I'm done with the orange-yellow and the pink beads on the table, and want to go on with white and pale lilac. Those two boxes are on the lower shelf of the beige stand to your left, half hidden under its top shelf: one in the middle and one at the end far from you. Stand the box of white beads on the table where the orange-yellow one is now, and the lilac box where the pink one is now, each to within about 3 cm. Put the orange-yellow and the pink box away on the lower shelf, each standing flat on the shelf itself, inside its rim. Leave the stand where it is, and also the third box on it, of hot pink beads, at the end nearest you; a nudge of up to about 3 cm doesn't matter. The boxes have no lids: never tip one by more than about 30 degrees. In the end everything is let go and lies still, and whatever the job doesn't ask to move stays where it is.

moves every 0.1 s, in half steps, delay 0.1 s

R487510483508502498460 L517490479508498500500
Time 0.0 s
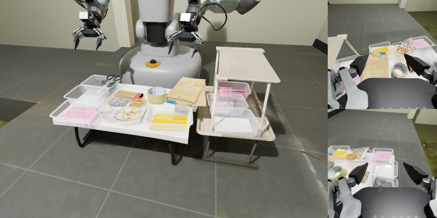C535 R415556442493558419400498507092e373517579 L516555417470558424407501538093e611517527

R473520466516504498460 L534480456517496502500
R464516455516506498460e478514429 L547468439513492501500e519472437
R466516455516506496475e469500423 L550472442513492501500e533450432
R462518454516504500487 L552476444515496501500
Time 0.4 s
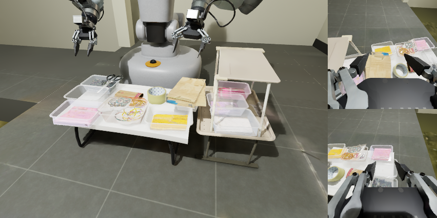C535 R411560436493567426400500509049e371519570 L521552410470566431407495535093e613515520

R462520456518504500494 L552474444515494501500
R462520454518504498500e452456415 L557476447517494502500e537412441
R457520453516504500500e455448418 L562480450516496500500e541392449
R456520455516504500500 L566484451515494501500
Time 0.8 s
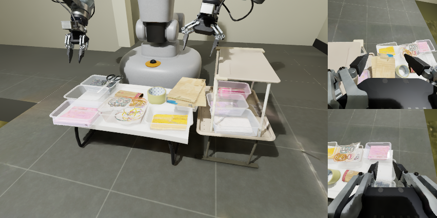C535 R404565427493578437401501512040e363514553 L532547399471574440406488531093e620499508

R466520461514504499500 L566488459515496502500
R469520466512504499500e482468445 L569490462515496502500e521390478
R474522471512504499500e484466451 L575488461515494501500e517388477
R473526467510504500500 L575496471515496501500
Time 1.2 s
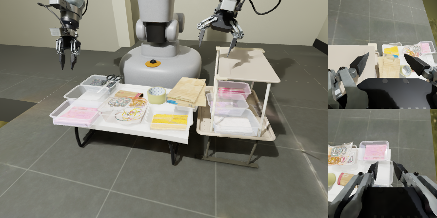C535 R399569420494583445401502514040e360508541 L544544392470580448405482528093e624480503

R476534463508502500500 L579500476513498501500
R483540465508502498500e499484453 L577500479513496501500
R484542469506502499500 L579504485513496501500
R486542470 L577504487513498501500
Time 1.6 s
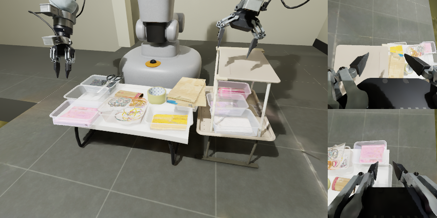C535 R395576413494586449401502516040e359506533 L558544389468583455406478525093e624462501

R491544473504500499500 L580506488512498499500e483408482
R495538479e500484467 L580508490512496499500e481418480
R493530481e494474468 L582508490511496501500
R490526484 L580508490511498501500
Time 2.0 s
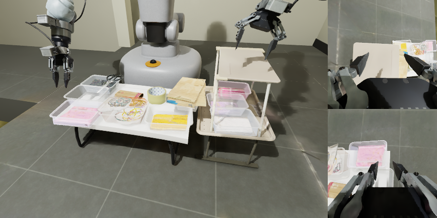C535 R395584409495587451401503516040e360506527 L572545387467586461406475523093e621446497

R492528483 L580508490511498501500e471442468
R500528482 L582504488510498500500e468444461
R498528484e499482471 L582506490510498500500
R496528484e497476470 L582506492511498501500
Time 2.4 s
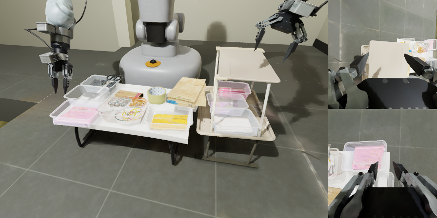C535 R394588406494587451401503516040e361505524 L585546386466588468406472521093e616439491

R492528483 L582504488511498501500e467476450
R494528483 L583500486510498500500e464478445
R500518490 L582506490508498500500
R497506497e496478484 L581510492508498500500
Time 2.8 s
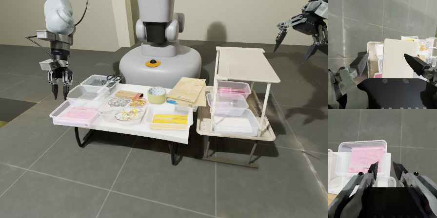C535 R393594403494587451401502516040e361503519 L601547384463590475407467519093e610436481

Re492470485 L574520500507498502500e473510451
R496498499 L567528506505496503500e476514452
L556548525502496501460
L537558534499496504460
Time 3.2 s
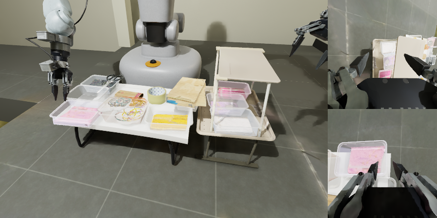C535 R393594402494587451401502516040e360500517 L613553386462590477408465516085e608440475

Re495478489 L522560538498498507461
Re495474487 L516560539496498507480e508520500
R496498499 L509558537496498507491e506516500
L510562547499498504500
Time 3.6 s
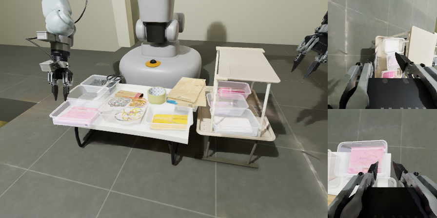C535 R393594403494587451401502516040e360498516 L616563392458587474409461516048e610445476

L505562544497496505500
L502562543496496507500
Re495476489 L500560541496498507500
Re497474486 L491560539497498505500
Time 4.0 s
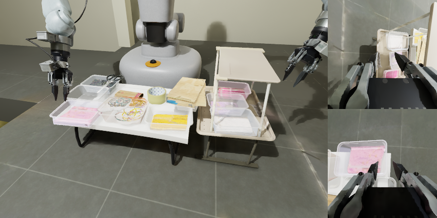C535 R393594403494587451401503516040e360497516 L618577402455584471411458516046e614451479

L480558536497498505500
L474556537497498505500
L464552538
L453548534
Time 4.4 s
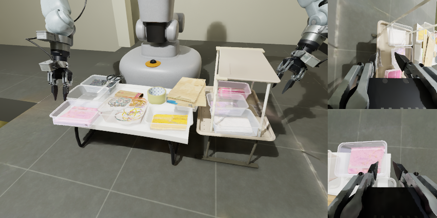C535 R393594403494587451401502516040e359494515 L615588409455583468411457515046e617456482

Re498480490 L450542529
Re497480488 L466528521
L473520515
L474518513
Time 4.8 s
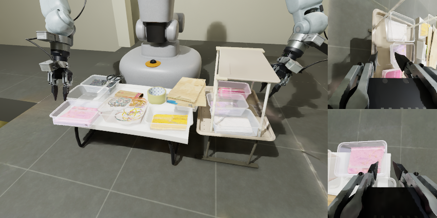C535 R393594402494587451401502516040e359493514 L608594412454583469411457516046e617458483

L473520517
L477518514
L482514509
Re500484490 L485510508
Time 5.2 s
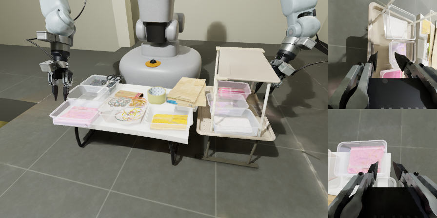C535 R393594403494587451401502516040e359492514 L604597415454583469411457516046e617458483

Re500482490 L487510507
L487510507
L487510507
L489508507
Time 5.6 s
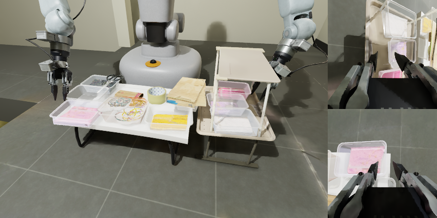C535 R393594402494587451401502516040e359490513 L601600416454583469411457516046e617459482

L493504504
hold
hold
hold
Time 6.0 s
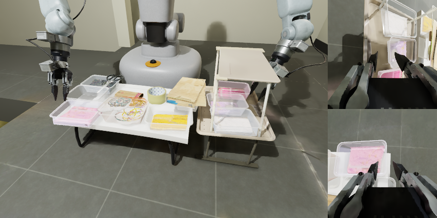C535 R393594403494587451401502516040e359491512 L600600417454583469411456516046e617460482

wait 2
R500520490 L487512499500492510500
R497540478500502502500 L474522496503486520500
R495550479 L471542493503490514500
R494546483 L468554481501498504500
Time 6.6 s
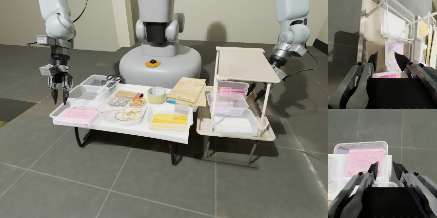C535 R393600399494587451401502516040e361493509 L596605416449579466415448508046e616465479

R492538485 L462550479501500504500
R493534487 L476538485
R495530489 L487528489
R495518495502500500460 L492514492500502498460
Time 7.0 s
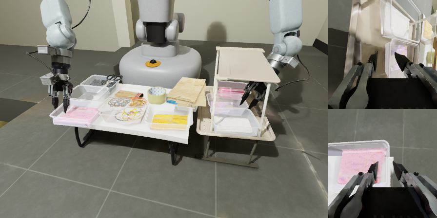C535 R393605396493587451401502517040e364495505 L591612413448578466416447508046e611471471

R496508501502500500460 L495504497500502500460
R495504503500500502470 L500500500500500500465
R497502503500500502490 L500500500500500500484
hold
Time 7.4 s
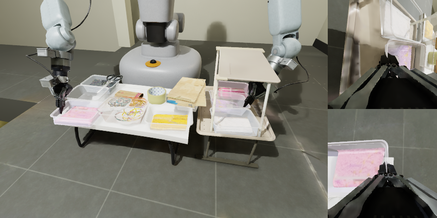C535 R392607395493587451401502517003e365496504 L590613412448578466416447508002e610472470

hold
hold
hold
R495482497 L514492497499504494499
R492464492 L528484495499506486499
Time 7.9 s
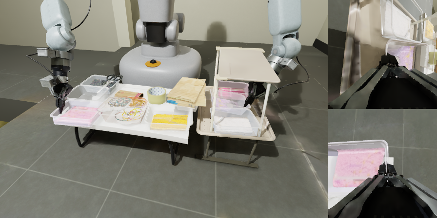C535 R392607396493587452401501516003e365496505 L590613412448578466415448509002e610471470

R489436488 L531482492499504486499
R491418488 L522484497500504490499
R496414491 L522486499500504490499
R498418500 L526480498497504488499
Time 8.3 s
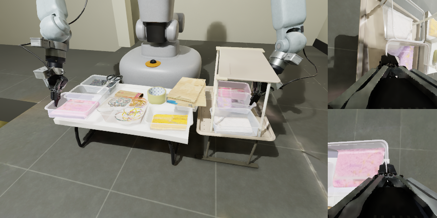C535 R390594396492588453401500517003e361490508 L596609410455583467411457513002e612466472

R498418509 L530476497498504490499
R499422515498502499498 L528474495500504490499
R504440534e478462534 L532462494500502494499
R509460553496502499498e476466543 L532448494
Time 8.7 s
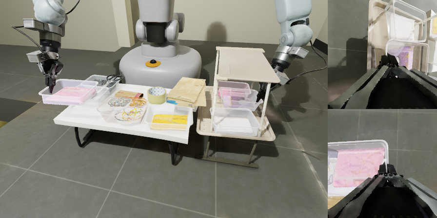C535 R390581400492587452402501518003e357485514 L602603409459586468409463516002e614461476

R508474566498504500498 L536446495
R513480567 L540448488
R514480565498502499498 L545448481
R511484569 L554446476e510488522
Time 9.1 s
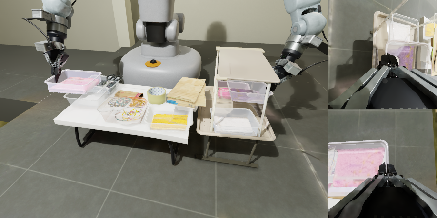C535 R390577414490587451402501520003e353480523 L610593408459585468409462516002e616457481

R511492543 L535468485e509496518
R510492541500502498498 L535472483
R507486554 L537468485
R510488565500504500498 L548462476
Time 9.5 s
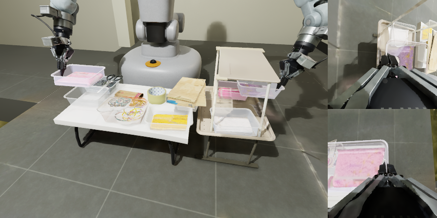C535 R391576423490587452402501522003e352479530 L616587406459585468409462516002e617455483

R510492541 L533474482
R510492533 L517488492
R504492532 L504498499
R504492532500502498498
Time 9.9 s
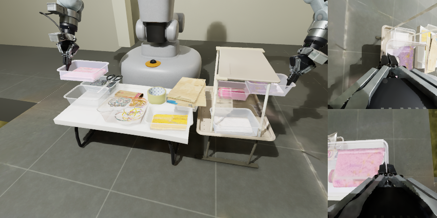C535 R393575433489587452403501523003e350477537 L621582403459585468409462516002e617455483

R506494523
R502494518
R502494516
R501494514
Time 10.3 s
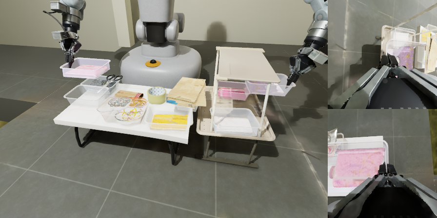C535 R393574438490587452403502524003e350476541 L621583403459585468409462516002e617455483

R501494512498502500498
R501496512
R503496512
R501496506
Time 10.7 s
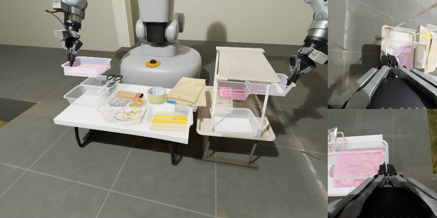C535 R394574441489587452403501524003e350475543 L621583403459586468409462516002e617455483

R500496500
R500496498
R499496496
R497498497
R498498499
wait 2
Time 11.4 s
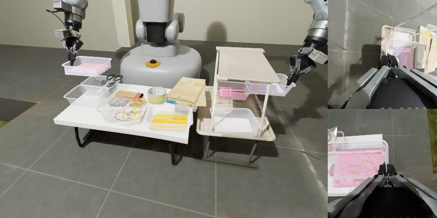C535 R394574441489587452403501524003e350475544 L621582403459586468409463516002e617455482

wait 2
L523490486500498498499
L545480474499498494499
L563472462496496493499
L563472462498496492499
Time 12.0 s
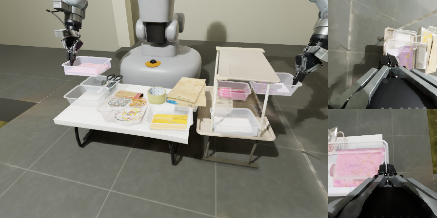C535 R394573441489587452403501524003e350475544 L626580400461586467408464515002e616455480

L566474465498496492499
L560466460496496493499
L561460462496494493499
L537426458491494496499
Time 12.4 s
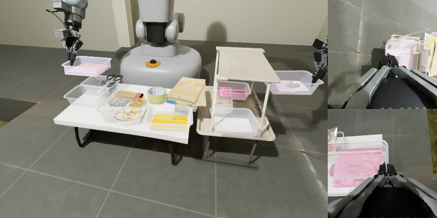C535 R394573441489587452403501524003e350475544 L639573392467587465406469513002e614456477

L516400455487494497499
L492390459484494502499
L475396467485496506499
L454428481489500507499
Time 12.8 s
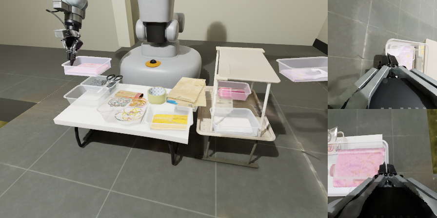C535 R394573441489587452403501524003e350475544 L640554384469584456405471512002e615449482

L436458491492504508499
L426476500496506509499
L425484498496506509499e491466506
L425488496498506507499e487464499
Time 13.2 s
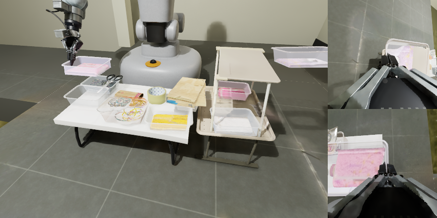C535 R394573441489587452403501524003e350475544 L626544381462579452407466516002e616442488

L425498498
L422500495
L420498495501502504499
L420502495
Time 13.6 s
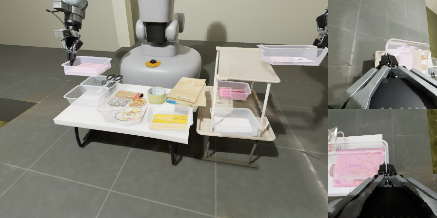C535 R394573441489587452403501524003e350475544 L612543380461579453408465518002e614436488

L422504493e482474486
L420500493502502501499e477470481
L424504494
L424506494504502499499
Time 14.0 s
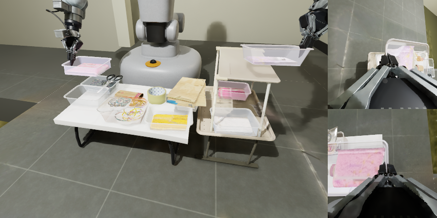C535 R394573441489587452403501524003e350475544 L598543378460579453408464517002e611432486

L422504495
L422502493
L422504493502502501499
L422504495e475482473
